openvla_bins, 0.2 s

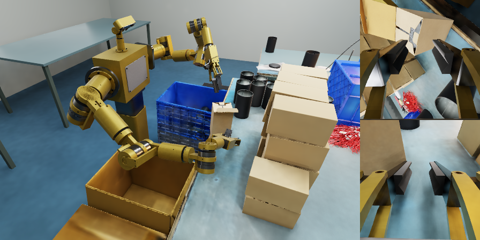R 270 93 1105, 46 0 89, 84 30 -44, 29. L 201 -163 1146, 19 98 -11, -20 14 97, 40. Camera 736, 0 -83 -56

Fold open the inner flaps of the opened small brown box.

131 124 133 128 128 128 83 128 128 128 128 128 128 112
